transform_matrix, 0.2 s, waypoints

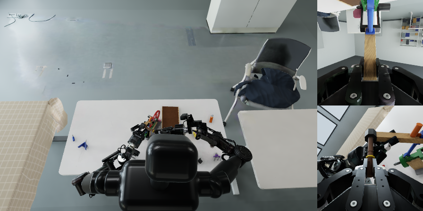R 320 8 269, 7 94 -33, 64 -30 -71, 12. L 396 82 218, 89 -45 -5, 45 89 0, 24. Camera -134 13 1267, 54 -1 -84, 1 -100 2
right matrix: 0.765 0.640 0.073 0.320 0.160 -0.299 0.941 0.008 0.624 -0.708 -0.331 0.269; gripper: 0.012
left matrix: -0.043 0.453 0.891 0.396 0.027 0.892 -0.452 0.082 -0.999 0.005 -0.051 0.218; gripper: 0.024

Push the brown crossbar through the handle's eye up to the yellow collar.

right matrix: 0.765 0.640 0.072 0.320 0.160 -0.297 0.941 0.011 0.624 -0.708 -0.330 0.270; gripper: 0.000
left matrix: -0.043 0.454 0.890 0.396 0.028 0.891 -0.453 0.081 -0.999 0.006 -0.051 0.218; gripper: 0.000
